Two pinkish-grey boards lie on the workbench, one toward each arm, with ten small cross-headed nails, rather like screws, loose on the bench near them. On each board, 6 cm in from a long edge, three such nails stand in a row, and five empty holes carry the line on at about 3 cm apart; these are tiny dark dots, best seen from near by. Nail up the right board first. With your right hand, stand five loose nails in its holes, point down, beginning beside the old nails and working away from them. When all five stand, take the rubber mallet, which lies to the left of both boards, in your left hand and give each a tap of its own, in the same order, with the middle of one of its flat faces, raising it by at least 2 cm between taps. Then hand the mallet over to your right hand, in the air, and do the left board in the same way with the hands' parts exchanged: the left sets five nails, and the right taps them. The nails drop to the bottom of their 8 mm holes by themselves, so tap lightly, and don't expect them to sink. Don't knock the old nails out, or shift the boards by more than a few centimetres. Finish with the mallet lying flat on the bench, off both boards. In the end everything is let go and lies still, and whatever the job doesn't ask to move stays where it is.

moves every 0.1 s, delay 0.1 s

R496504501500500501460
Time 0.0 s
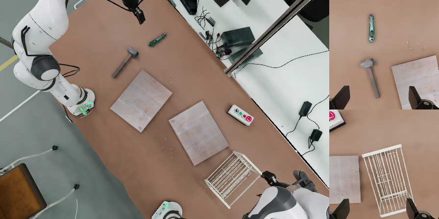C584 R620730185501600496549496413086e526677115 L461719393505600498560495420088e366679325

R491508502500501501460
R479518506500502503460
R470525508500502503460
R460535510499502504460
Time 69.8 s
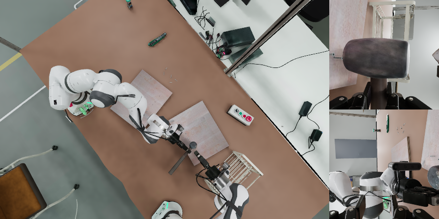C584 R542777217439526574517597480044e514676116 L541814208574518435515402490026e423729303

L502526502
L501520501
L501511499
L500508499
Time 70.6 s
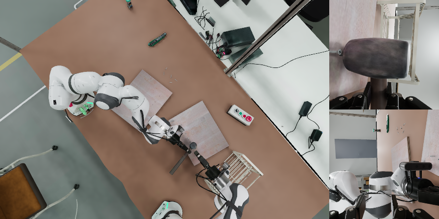C584 R542777217439526574517597480044e514676116 L542824209574517435515402490026e424735300

L506478486510500506490
L510475477515500509490
L508487482510500506490
L504499493
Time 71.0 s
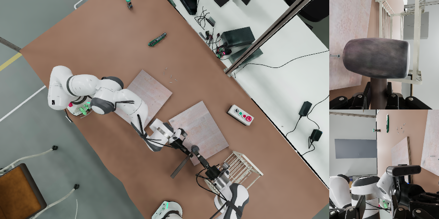C584 R542777217439526574517597480044e514676116 L544813200571534438523406475026e422733294

L502512509
L502505509
L499494497
L497496496
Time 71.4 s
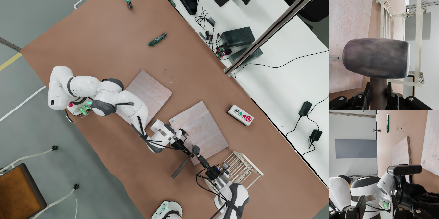C584 R542777217439526574517597480044e514676116 L544816201571533438523406476026e422734293

L501502502
L503502505
hold
L499499497
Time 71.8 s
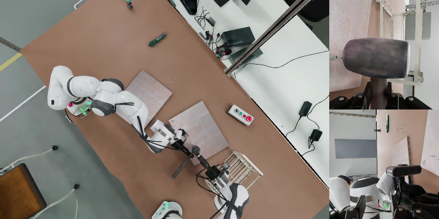C584 R542777217439526574517597480044e514676116 L544816202572532438523405477026e422734292

hold
hold
hold
hold
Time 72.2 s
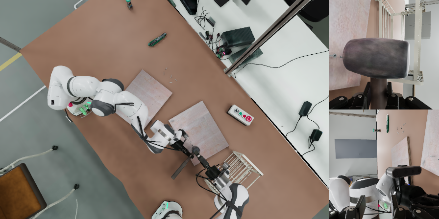C584 R542777217439526574517597480044e514676116 L544816202572533438523405476026e422734292

hold
L500507500501500502490
L500515500502500503490
L501520499
L501520499
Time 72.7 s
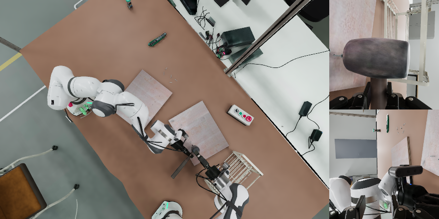C584 R542777217439526574517597480044e514676116 L544822202571536439525407474026e423736291

L501514500
L501509500
L500505499
L500506500
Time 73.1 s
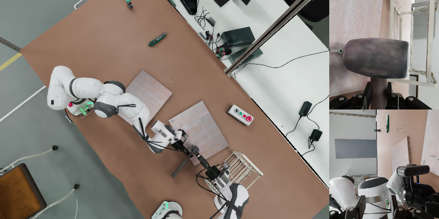C584 R542777217439526574517597480044e514676116 L545825202571535439525406475026e423740291

L501494498
L503483496
L509474487
L513473480
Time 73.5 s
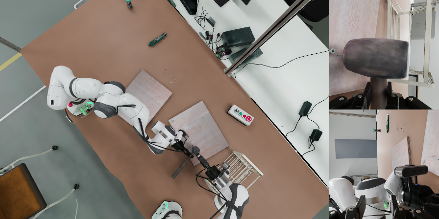C584 R542777217439526574517597480044e514676116 L547818199571535439525406475026e423741288

L510496484e497518479
L505517492e499519485
L502525500
L502520501
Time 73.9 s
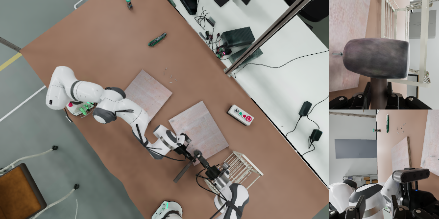C584 R542777217439526574517597480044e514676116 L549823196571536439525407474026e422746283

L502511501
L500508498
L501505499
L500506500
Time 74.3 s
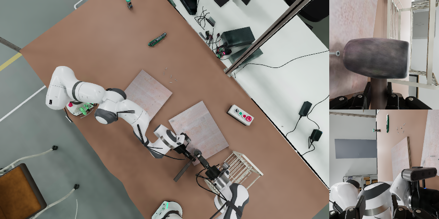C584 R542777217439526574517597480044e514676116 L549825196571535439525406475026e422748283

L499498501
L499489501
L499487501
L499488501
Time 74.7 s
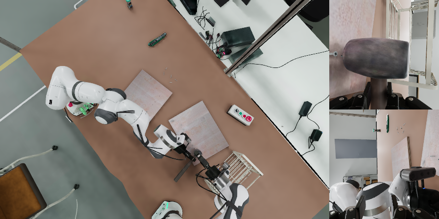C584 R542777217439526574517597480044e514676116 L549821196571535439525407474026e422746284

L495490508
L493486516499502500490
L490470529498504499490
L487463536497505499490
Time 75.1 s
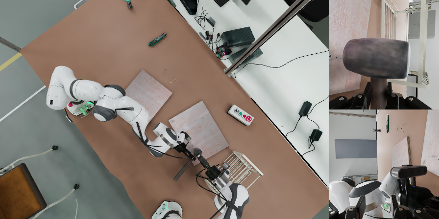C584 R542777217439526574517597480044e514676116 L548815202570535438524406475026e422737291

L483458541497506500490
L481456542497507500490
L481454541497507499490e479451540
L481455541497506499490e474454533
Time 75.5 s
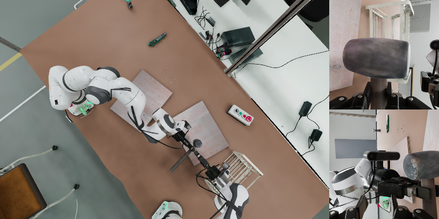C584 R542777217439526574517597480044e514676116 L543796220565532431521405476026e417718308

L484462532497506499490
L489466526498505499490
L498478512498504500490
L502485501
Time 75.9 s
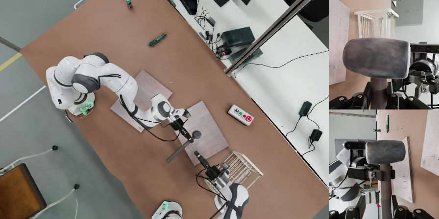C584 R542777217439526574517597480044e514676116 L539782232561529426518404478026e410707317

L506493490
L509498489
L507501494
L503501498
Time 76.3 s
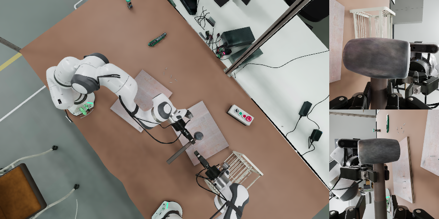C584 R542777217439526574517597480044e514676116 L542781228560529426518404478026e411707316

hold
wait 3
R498501504
R495503507500499500500
R488507517501497499500
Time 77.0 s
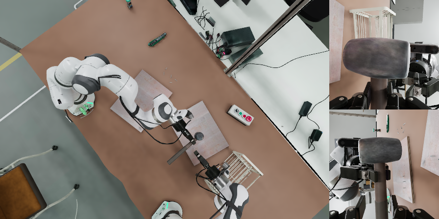C584 R541778218438526574517596480044e516676116 L542780228560529426518404478026e411707316

R484510525501496499500
R484509525
R487507520
R491504512
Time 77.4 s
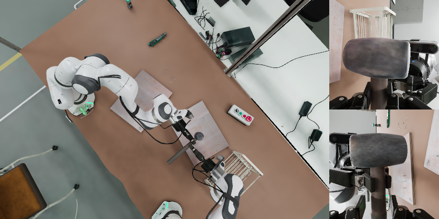C584 R534781227436526572519596481044e521677118 L541780228560529426518404478026e411707316

R493504510
R498502505501500500460
R501500503501500500460
R501500501500500500460
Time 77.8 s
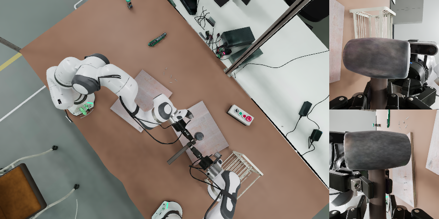C584 R532782229436526572519596482028e521677118 L541780228560529426518404478026e411707316

R501500501500500500469
R501500500500500500473
R501500500500500500473
R501500500500500500473
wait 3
L500500500499500499518
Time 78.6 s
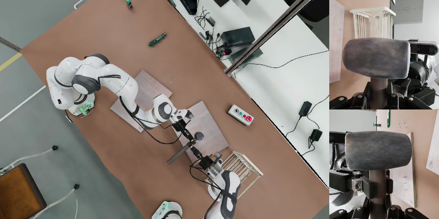C584 R532781229435526572519596482027e522677118 L542780229560529426518404478026e411707316

L500500500499500499518
L500500500499501500518
L500500500500501500518
R497498501 L496501506501500501510
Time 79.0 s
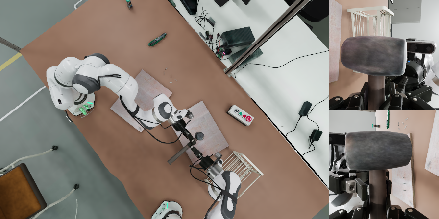C584 R533782229436527572519596481027e522677118 L541780229560528425517404479043e410706317

R497498501 L493500510
L483494521
L476490528
L475495533499499503500
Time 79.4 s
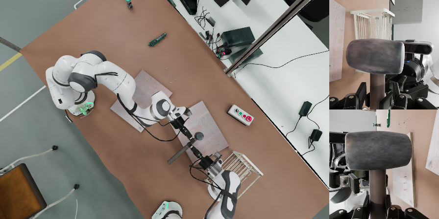C584 R532782229435526572519596481027e522677118 L536777236560528426518404478044e406702319

L479499530498498506500
L483509532497495513471
L484514538495492518471
L486519543495489521474
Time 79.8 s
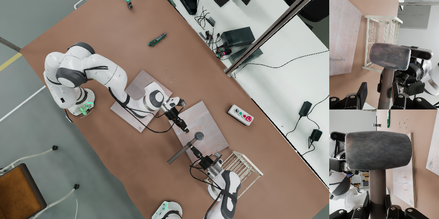C584 R532782229436526572519596482027e522677118 L529780251561535429537408486032e397694322

L488520541494488522484
L489522540494487522492
L489521540494486522500
L489522541494485521500
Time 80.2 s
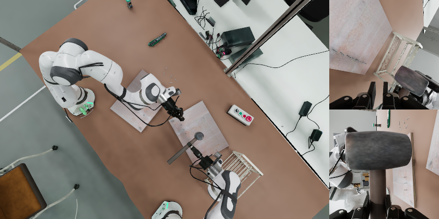C584 R532782229436526572519596482027e522677118 L524788269561549438565425505015e393691324

L489521539495484520500
L490522540495483519500
L490522540494482519500
L491522540494481518500
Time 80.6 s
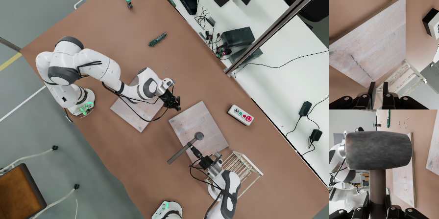C584 R532782229436526572519596482027e522677118 L520797286560561449579448531015e391690324

L490523540495481518500
L491523539495480516500
L491523539495479515500
L491524540495478514500
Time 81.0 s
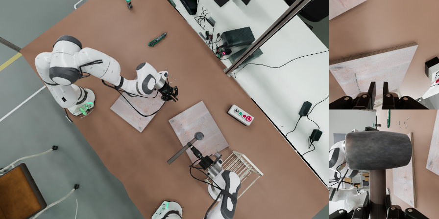C584 R532782229436526572519596482026e522677118 L516806304558572462575471560015e391690325

L491525538495478514500
L492525539496477513500
L492525539496476512500
L492526539496476510500
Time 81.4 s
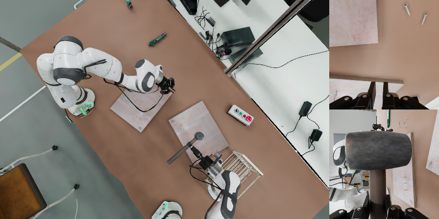C584 R532782229436526572519596482026e522677118 L512818323555581478549491587015e394692324

L492527539497476509500
L493528537497477508500
L495527533497478506500
L497527525498484504500
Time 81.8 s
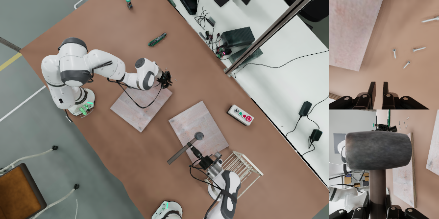C584 R532782229436526572519596482026e522677118 L509827336551585490521499598015e398695324

L498526518500489503500
L501519507500495501500
L502514502
L502507501
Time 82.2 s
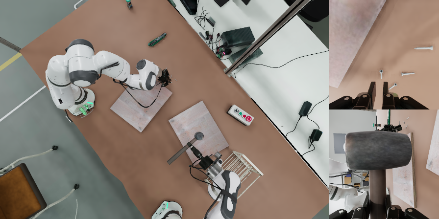C584 R532782229436526572519596482026e522677118 L508836340550586495511500599015e403700326

L501503503
hold
hold
hold
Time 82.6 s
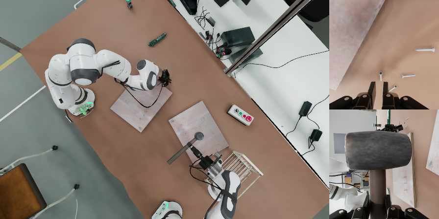C584 R532782229436526572519596482026e522677118 L508836341550586494511500599015e404701328

hold
L500506501
L500511501500502500500
L501513501
L502511501
